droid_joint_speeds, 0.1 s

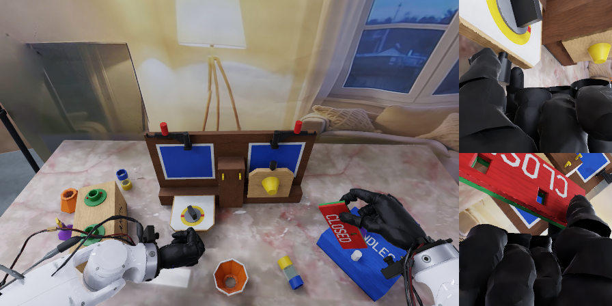R joints -124 -58 109 -121 -13 -13 7, 388 -241 273, 27 96 -12, -96 28 7, 7, tips -7 -140 174, -8 -161 176, -18 -134 104, -4 -136 98, 14 -135 95. L joints 75 -39 -34 -96 154 1 26, 413 108 57, 63 3 -77, 5 -100 0, 13, tips 17 139 191, 14 165 179, 1 131 108, 14 131 99, 30 132 94. Camera 84 -9 723, 71 2 -70, 3 -100 0

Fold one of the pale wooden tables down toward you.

[0.00, 0.00, 0.00, 0.00, 0.00, 0.00, 0.00, 1.00, 0.000, 0.000, 0.000, 0.000, 0.000, 0.000, 0.000, 0.000, 0.000, 0.000, 0.000, 0.000, 0.000, 0.000, 0.000, 0.00, -0.02, 0.00, 0.00, 0.01, -0.01, -0.01, 0.92, 0.000, 0.000, 0.000, 0.000, 0.000, 0.000, 0.000, 0.000, 0.000, 0.000, 0.000, 0.000, 0.000, 0.000, 0.000]
